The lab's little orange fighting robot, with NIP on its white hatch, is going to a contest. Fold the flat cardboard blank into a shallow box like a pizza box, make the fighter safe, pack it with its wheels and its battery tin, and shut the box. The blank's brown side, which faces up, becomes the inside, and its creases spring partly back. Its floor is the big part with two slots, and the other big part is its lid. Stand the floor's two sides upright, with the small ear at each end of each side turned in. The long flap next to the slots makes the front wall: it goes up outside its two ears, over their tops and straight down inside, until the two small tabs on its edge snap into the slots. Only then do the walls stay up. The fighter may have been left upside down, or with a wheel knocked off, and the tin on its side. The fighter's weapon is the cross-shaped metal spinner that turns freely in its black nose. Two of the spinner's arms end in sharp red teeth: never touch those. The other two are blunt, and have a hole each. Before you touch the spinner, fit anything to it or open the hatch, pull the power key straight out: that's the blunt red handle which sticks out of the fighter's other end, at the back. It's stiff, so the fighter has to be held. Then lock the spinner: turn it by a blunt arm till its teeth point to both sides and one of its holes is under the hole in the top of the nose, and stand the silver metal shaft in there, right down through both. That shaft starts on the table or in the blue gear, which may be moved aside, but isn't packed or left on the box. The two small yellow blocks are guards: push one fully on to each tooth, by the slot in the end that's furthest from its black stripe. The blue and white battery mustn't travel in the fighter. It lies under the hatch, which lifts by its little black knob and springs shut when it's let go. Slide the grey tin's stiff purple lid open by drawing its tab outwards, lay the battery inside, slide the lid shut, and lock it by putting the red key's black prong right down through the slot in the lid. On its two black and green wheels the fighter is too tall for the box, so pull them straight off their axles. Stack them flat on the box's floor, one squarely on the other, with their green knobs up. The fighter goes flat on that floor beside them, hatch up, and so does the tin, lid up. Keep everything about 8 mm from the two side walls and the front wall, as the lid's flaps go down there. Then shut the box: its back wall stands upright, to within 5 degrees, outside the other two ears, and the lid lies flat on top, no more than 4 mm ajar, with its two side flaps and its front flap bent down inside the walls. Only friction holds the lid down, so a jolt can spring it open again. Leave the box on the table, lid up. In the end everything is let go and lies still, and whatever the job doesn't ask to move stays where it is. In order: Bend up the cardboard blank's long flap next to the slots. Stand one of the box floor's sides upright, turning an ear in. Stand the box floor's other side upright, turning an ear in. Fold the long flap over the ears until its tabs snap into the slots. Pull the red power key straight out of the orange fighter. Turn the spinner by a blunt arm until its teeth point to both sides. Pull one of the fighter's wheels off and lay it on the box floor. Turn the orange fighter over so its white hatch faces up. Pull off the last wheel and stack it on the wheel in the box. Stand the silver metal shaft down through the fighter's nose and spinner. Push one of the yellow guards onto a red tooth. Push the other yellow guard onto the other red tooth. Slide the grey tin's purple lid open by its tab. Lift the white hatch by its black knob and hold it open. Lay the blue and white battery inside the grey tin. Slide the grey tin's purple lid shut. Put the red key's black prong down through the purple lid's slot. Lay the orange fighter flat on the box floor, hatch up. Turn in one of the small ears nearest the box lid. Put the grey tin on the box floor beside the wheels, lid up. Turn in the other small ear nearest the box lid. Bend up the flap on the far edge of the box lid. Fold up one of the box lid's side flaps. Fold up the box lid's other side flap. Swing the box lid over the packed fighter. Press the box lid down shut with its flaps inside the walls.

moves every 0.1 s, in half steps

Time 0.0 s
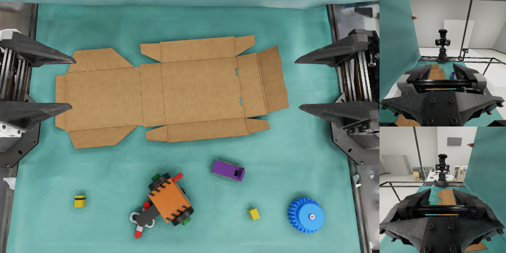C577 R546586285400499502502498600067 L456588285600492501501498400066

R499542554487522477500 L519532532478486519500
R499584608472544452500 L539566566457472537500
R513608635460558439500 L545586587442462545500
R527606632452558441500 L542588590436460547500
R545594606445554447500 L534588584433458542500
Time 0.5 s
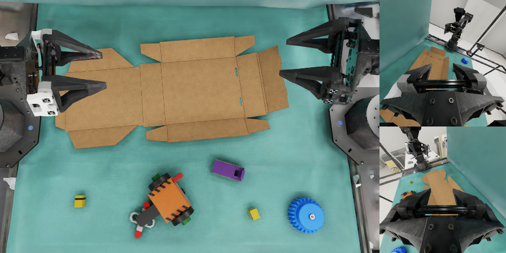C577 R548605307413539529537516591067 L463605299595525519527465410066

R555588591441552452500 L529586579434458539500
R562578566436548458500 L522586571433458534500
R566568550435546462500 L517584566432458532500
R564554530432542472500 L512582559430456526500
R561542518429542478500 L511578555427454523500
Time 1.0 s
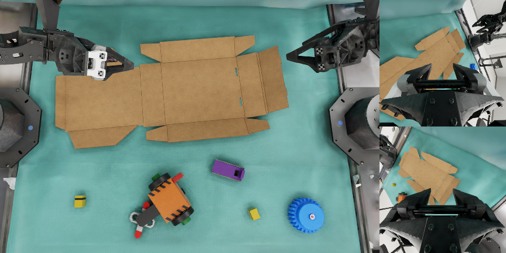C577 R560621321440575527571535561067 L467623312577559524562441448066

R553524504428538487500 L510572549428454518500
R546512493427536492500 L511566547427454514500
R532498489432530501500 L515556537442462508500
R519492486438528507500 L519548532455470504500
R504500491460516507500 L524538520477484500500
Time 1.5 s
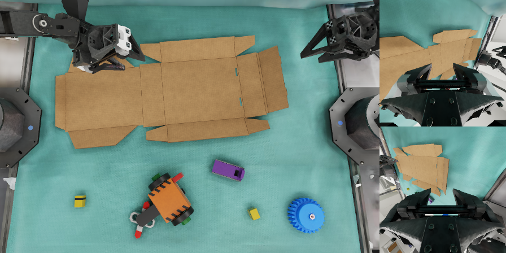C577 R571626322448585496585552512067 L470641321561578510578438505066

R491512496483506505500 L529530513491494498500
R482522497 L532526510
R482530497 L534524509503500495500
R481536493 L526510503505502495500
R481538493 L519496501503502495500
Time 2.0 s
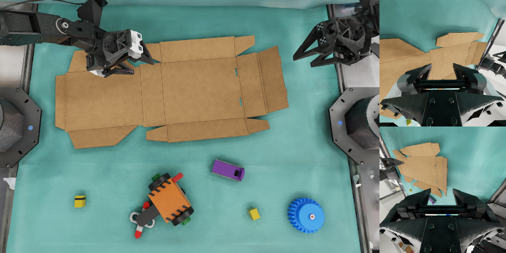C577 R568632323447584493584553507067 L473650323560579509579439510066

R486524494 L513486501503502495500
R492510492 L513482501505504495500
R496500493 L511484501505504495500
R496500493 L511484501505504495500
R496500493 L509486502
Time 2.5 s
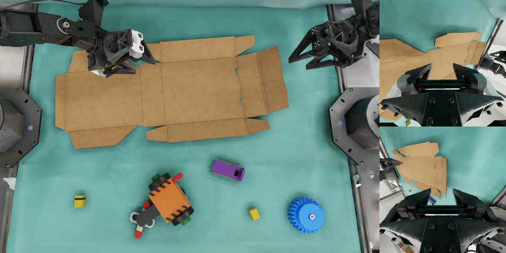C577 R567634322447584493584554507067 L474649323561578510578438509066

R496500493 L506488500
R499500496 L504492501
L502494501
hold
hold
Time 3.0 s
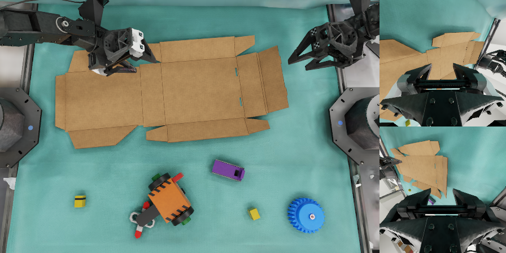C577 R567634322447584492584554508067 L475648323562578510577437508066

hold
hold
L512514499501500502484
L525528499500500500484
L534540501498500501474
L534544503496498501482
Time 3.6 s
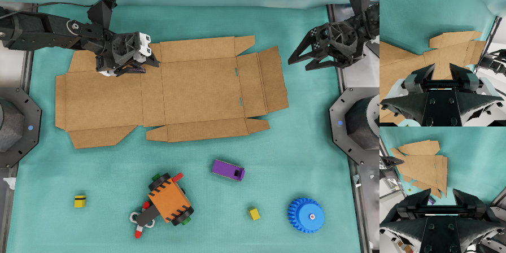C577 R567634322447584492584554508067 L478651323563577510577437506044

L532540503496496501473
L528536503498498501482
L523530502498498501490
L513520501
L510518499499498502483
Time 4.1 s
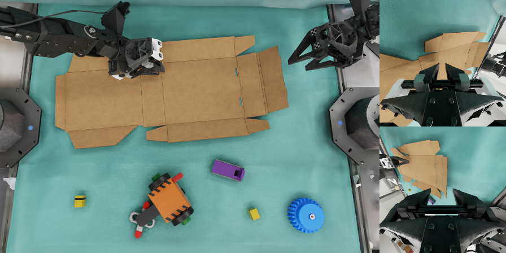C577 R567634322447584492584554509067 L484657324563577510577437507017

L510516499499498502483
L510518499499500502494
L510518499
L510518499
L510518499
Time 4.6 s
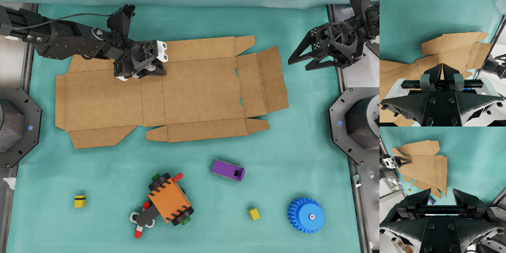C577 R567634322447584492584554509067 L486660324562578510578437507000

L506512498
L501508498
L499504498
L500504500
L500504500
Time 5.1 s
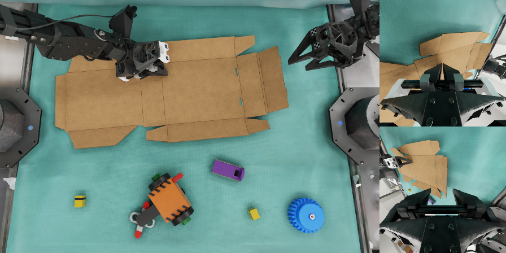C577 R567634322447584492584554509067 L487661324562578510578437507000

L498506499
L498504499
hold
hold
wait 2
L498504501
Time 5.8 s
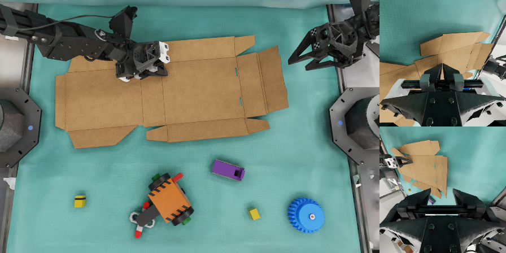C577 R567634322447584492584554509067 L487662324562578510578438507000

L498504501
hold
hold
L500514500
L498518501
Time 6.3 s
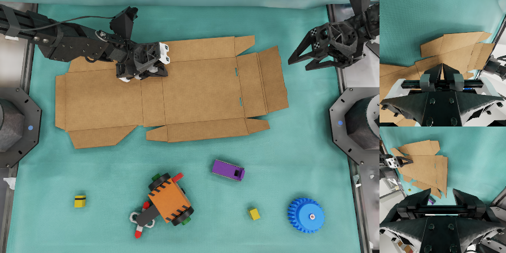C577 R567634322447584492584554509067 L487663324562578510578438506000

L500516500
L499510498
L497512497
L496512499
L495512497
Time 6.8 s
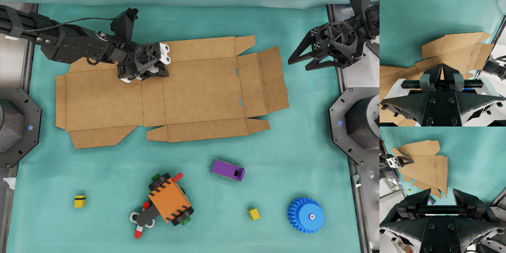C577 R567634322447584492584554509067 L488663324563577510577437507000

L495512497
L495510497
L495510497
L495512495
L495512497
L495512497
L495512497
L495510497
L495510497
L495510497
L495510497
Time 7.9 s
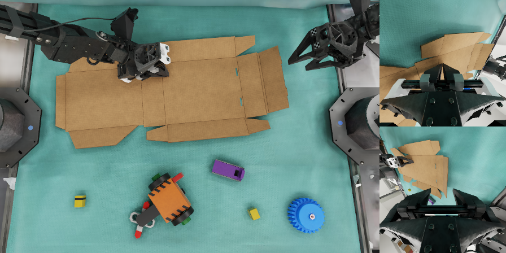C577 R567634322447584492584554509067 L488663324563577510577437507000

L493512498
L493512498
L493512498
L495512495
L495514495
L493514498
R495532497500500508477 L493512498
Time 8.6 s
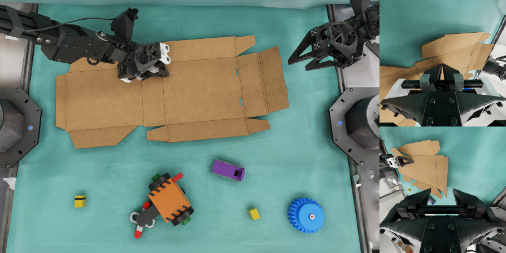C577 R567635322446584492583554510062 L488663324563577510577436507000

R493564496500502515477 L495510495
R491578496496506516473 L493512496
R489574499494508514484 L493512498
R481556497494506508492 L493512496
R474542497495508504500 L493510496
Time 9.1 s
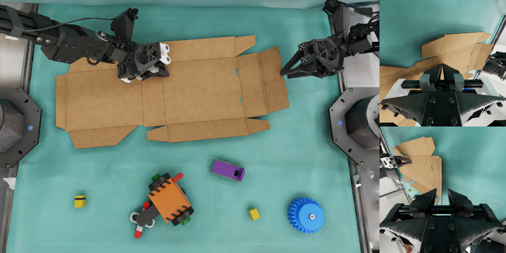C577 R564648322438578493578562509031 L488663324563577510577436507000

R471532494 L493510498
R470530490 L493512496
R481520491 L495512497
R490508493 L495512497
R497502497498500501488 L493512496
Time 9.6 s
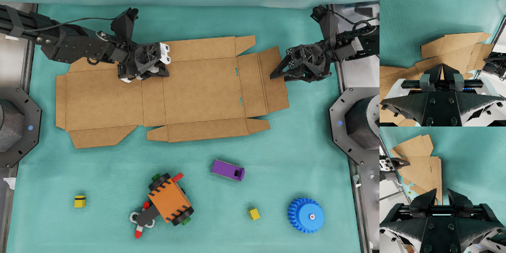C577 R560653321438578493578562507031 L488663324563577510577436507000

R499500496500498500488 L493512496
R499500496500498500493 L495512495
R499500496 L493512496
R499500496 L493512498
L493512496
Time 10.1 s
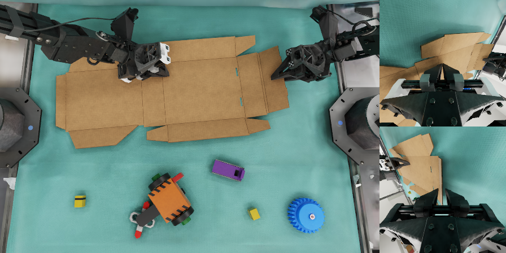C577 R560653321438578493578562507019 L488663324563577510577436507000

R499500498500500500490 L493514496
R499500498500500500490 L493514496
R500500500500500500494 L495512495
L493512496
L493512498
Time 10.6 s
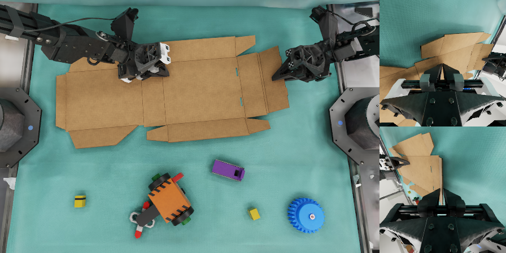C577 R559653321438578493578562508008 L488663324563577510577436507000

L493512496
L493514496
R488494495500498477500 L493514496
R483490499503500472500 L493512496
R471480500511492464500 L493512496
R471476508514494467500 L493512496
R464472506513492459500 L493514496
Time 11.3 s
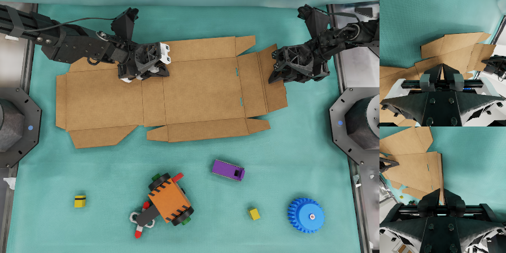C577 R555652318459591491591542504008 L488663324563577510577436507000

R468476511513492465500 L493514496
R461472509514490453500 L493514496
R455466511514494438500 L493514496
R445458505515492427500 L493514496
R439464505516492425500 L493512496
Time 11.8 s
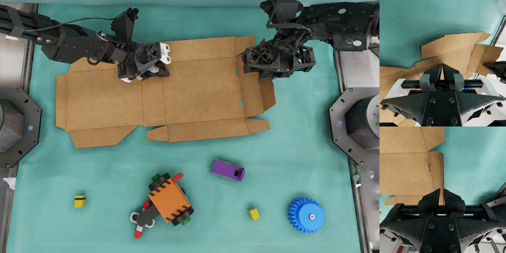C577 R546648317503600495600497508008 L488663324563577510577436507000

R433472505514494423500 L493512496
R430484503514496423500 L493512496
R430494503512498426500 L493512496
R443500504511498443500 L493512496
R457500504509500458500 L493512496
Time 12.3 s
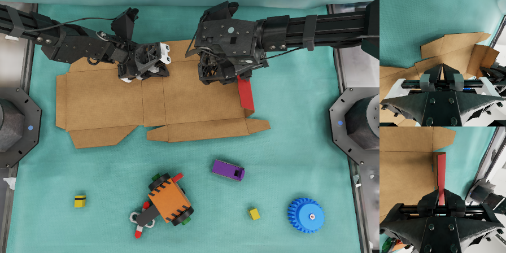C577 R534649316553585500584447511009 L488663324563577510577436507000

R500498506504502501521 L493512496
R536498511502502537521 L493512496
R556494515500502565522 L493512496
R559488519498504575512 L493512496
R538472516499506556506 L493512496
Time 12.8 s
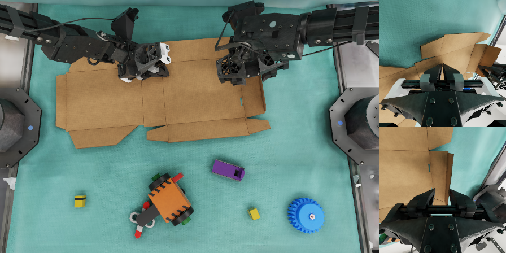C577 R542650317531595499595470511039 L488663324563577510577436507000

R513456511500506535500 L493514496
R495440504501502516500 L493514496
R482430503503502510500 L493514496
R485446506504502505500 L493512496
R486464508504500507500 L493514496
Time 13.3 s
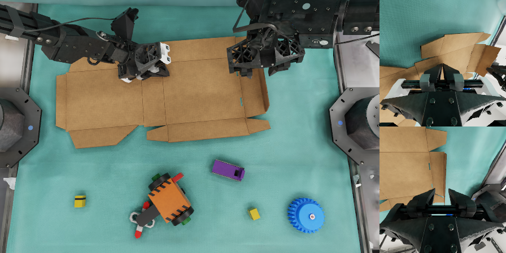C577 R542641317523597497597478510039 L488663325563577510577436507000

R488478508504500507500 L493512496
R490480507504500507500 L493512496
R489480505504502507500 L493512496
R490480507504502507500 L493512496
R491486507504502505500 L493512496
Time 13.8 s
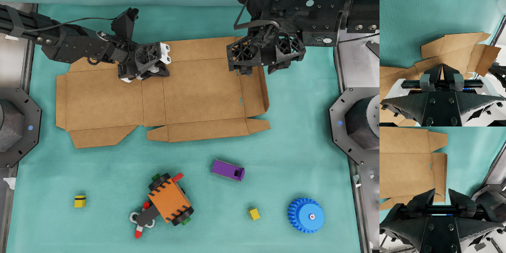C577 R541639318521598498597479510039 L488663324563577510577436507000

R495492504 L491514496
R497496503 L491514496
L491514496
L493512496
L491514496
L491514496
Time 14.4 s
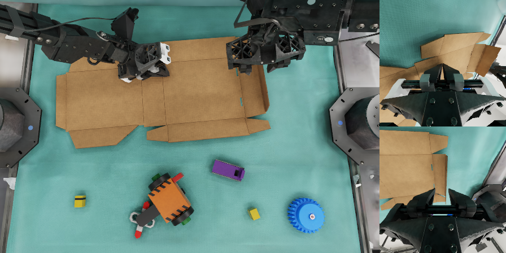C577 R541638318520598499598480510039 L488663324563577510577436507000

R509500452532496510484 L493514496
R518498403562494522484 L491514496
R520500365580484527476 L493512496
R521504363586482525484 L493512496
R504516403572486519482 L491514496
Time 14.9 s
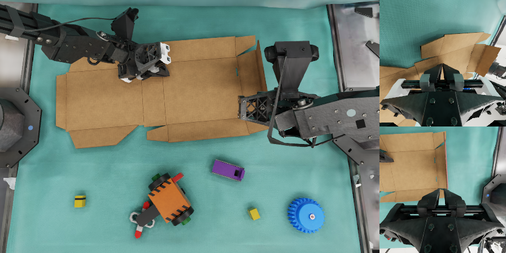C577 R543636294502590544600496504005 L488663325563577510577436507000

R483526434560486512490 L493512496
R451544483536494502500 L494478493
R459534501518496497500 L493472496
R440538517507500496500 L499442496
R459528518505502496500 L504440499504504499500
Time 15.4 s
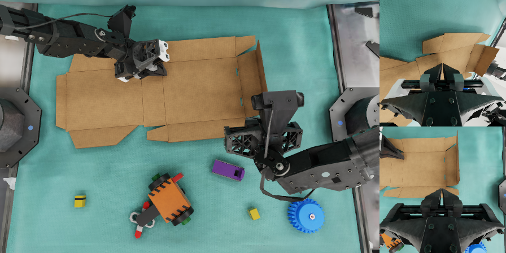C577 R535642287496580560600499507000 L487660324561579509578439511000

R440538523 L530428498507506496514
R420548527 L556422492507506496508
R420560533 L589426483507508496514
R431562534 L610434479507510496508
R458562527 L621444478507508496517
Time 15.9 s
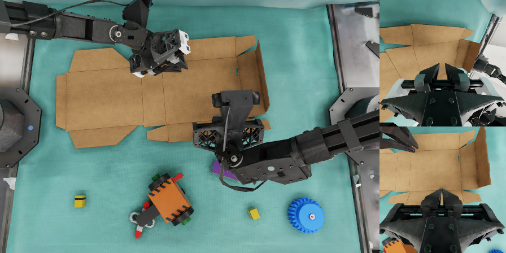C577 R519651291497579561600499506000 L499647322562578509577437511016

R477562523 L621450480507506496512
R490562522 L623450480507506496517
R494562523 L625448479505506496512
R497542519 L621450480505504495517
R502522516 L617450481505504495512
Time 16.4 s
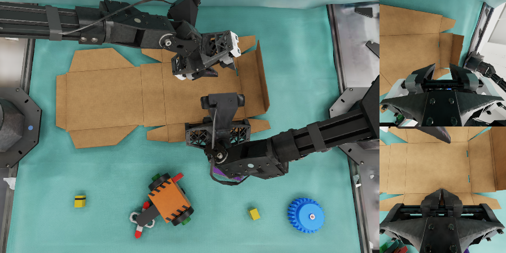C577 R515662294497579561600499507000 L527639316562578508577437508045

R505510511 L600466486505502495507
R505508511 L585476493503502495500
R505508511 L571488501
R505508511 L562494505
R505506509 L540488503502500493500
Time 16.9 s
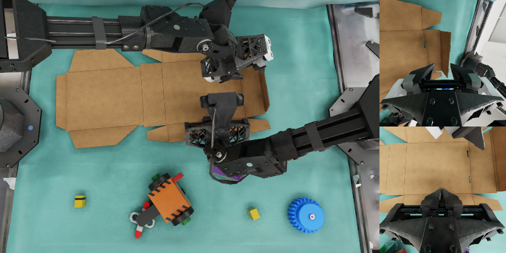C577 R515663295497579561600498507000 L541640315562578508578437507049

R504504505 L525480499502500493500
R505502503 L514474498502500493500
R505502503 L512472499502500493500
R505502503 L512472499500500494500
R505502503 L512472499500500494500
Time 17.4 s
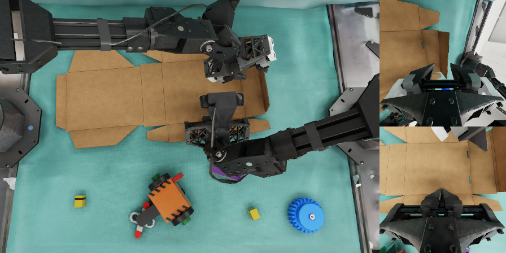C577 R515663295497579562600498507000 L543640316563577508577437507049

R505502503 L510476497
R502502501 L506484498
L502488499
L502490499
L500490500
L500490500
L500490500
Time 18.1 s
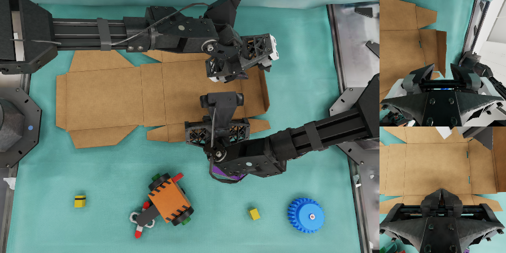C577 R515663295497578562600498507000 L544639315564577508576436507049

L500492500
L500494500
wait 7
R502506499
R502506501
R501506502
R500504500
hold
R502504499
R500502500
R502502499
hold
R502500499
hold
R502498499
hold
hold
R500500500
hold
R500502500
hold
R500504500
R500504500
R500506500 L519514501501498498500
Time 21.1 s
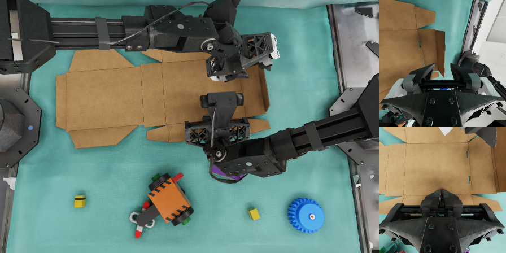C577 R515663295497578562600498507000 L544638315564576508576435507049

R500506500 L538526502
R502508499 L544542502
R500508500 L537554500
R502508499 L532554503
R502508499 L533554505
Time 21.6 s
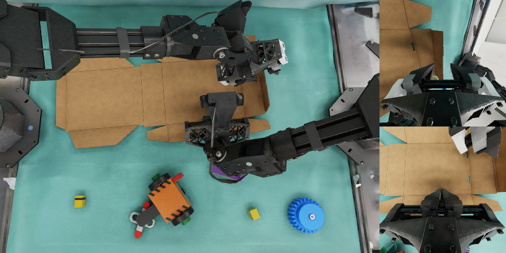C577 R515663295497578562600498507000 L551644316565575509575434507049

R502508499 L522538504
R502506499 L511524503
R500506500 L498514501502498499484
R502506499 L487514499500498500484
R500506500 L478516496500500500474
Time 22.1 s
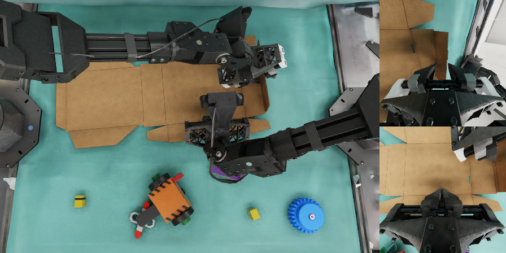C577 R515663295497578562600498507000 L552649316565576510575435508031

R500506500 L474506497500500500482
R500504500 L475496499502500499473
R500504500 L473500499500500500482
R502504499 L482500501500500500494
L490502503
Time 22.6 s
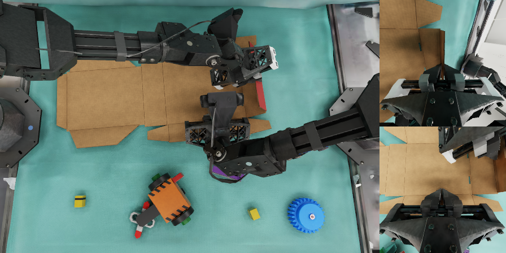C577 R515663295498578562600498507000 L548649315566575510575434507003

R500504500 L482498501501500498500
R500502500 L468494499502500493500
R500500500 L460492499501500489499
L460494497501500487499
R499498498 L471500500500500492499
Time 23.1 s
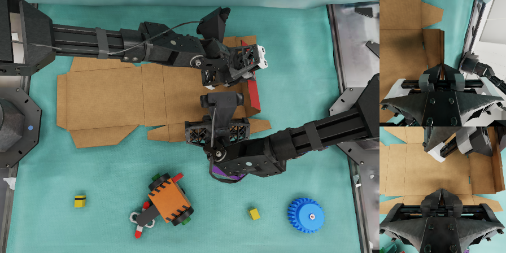C577 R515663295498578562600498507000 L542646314571569511569428506003

L475502501500500492499
L475504501499498490499
L475506499499498490499
L482506501498498492499
L482510503498496494499
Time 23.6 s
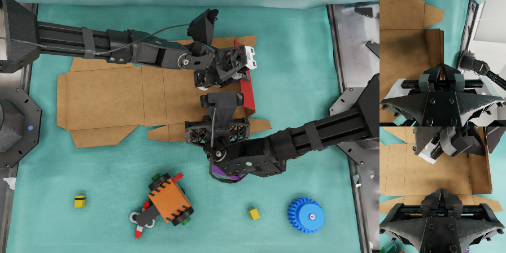C577 R515663295498578562600498507000 L538645314576564511564423504002

R499498498 L480514502498496492499
R499500498 L482512503498496494499
L487518504
R499502498 L488524503
L490522503
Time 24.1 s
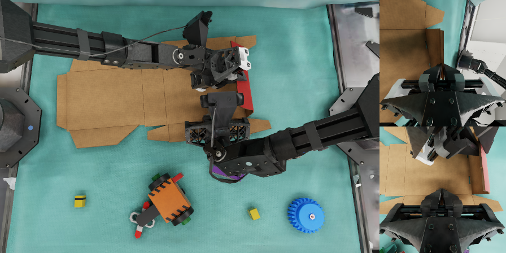C577 R515663295498578562600498507000 L537645314579560512560420504002

R499504498 L490520503
R499504498 L490522503
R500506500 L490522503
R500506500 L490522503
R500506500 L490520503
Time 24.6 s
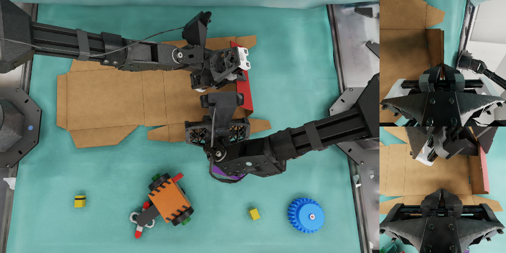C577 R515663295498578562600498507000 L536645314579560512560420505002

R500508500 L492518502
R500508500 L494520502
R500508500 L492520502
R500508500 L492520502
R504468484 L494518502
R508430469 L494518502
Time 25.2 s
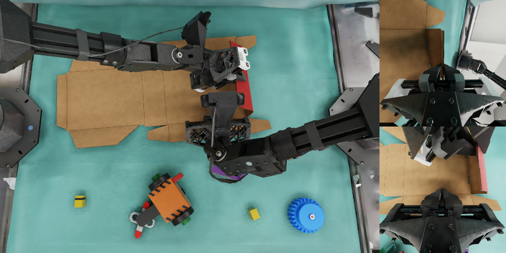C577 R517662295500578562600496505000 L536645314579560512560420505002

R526416451499494502514 L494518502
R542418434500488506514 L494518502
R556446432500484506531 L494518502
R563466436500482506522 L494518502
R563478445500484506512 L494518502
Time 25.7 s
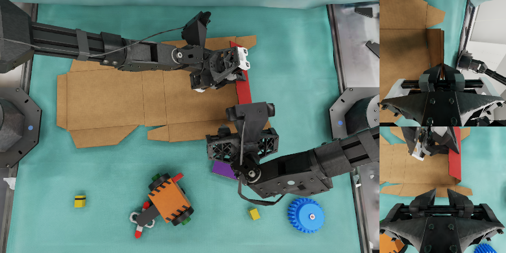C577 R528650284495579562599497512033 L536645314579560512560420505002

R561482450500484506522 L494518502
R555488453500486506521 L494518502
R546488458500486506512 L494518502
R538490464499488504500 L494518502
R523492473499492504500 L494518502
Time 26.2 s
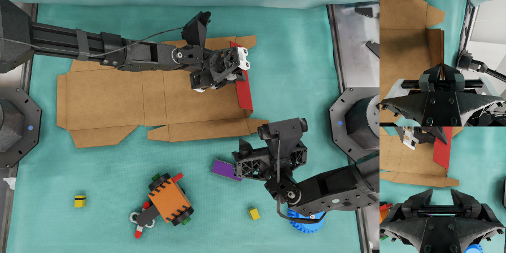C577 R539649277489579561598499519054 L536645314579560512560420505002

R515502481499494504505 L494518502
R513510486499494502505 L494518502
R511512488501494502500 L494518502
R506512490501494502500 L494518502
R500512492 L494518502
